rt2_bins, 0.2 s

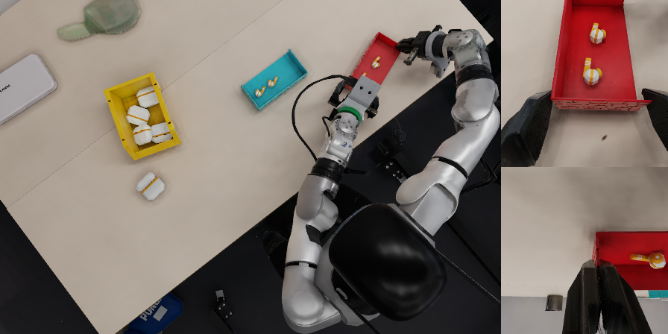R 234 -429 24, 55 16 -82, -27 96 1, 3. L 220 -286 25, 23 -78 -58, -96 -30 2, 74. Camera 225 67 952, 4 -4 -100, -68 -74 0

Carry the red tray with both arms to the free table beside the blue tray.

0 128 129 128 128 128 128 255 129 128 128 129 129 128 39
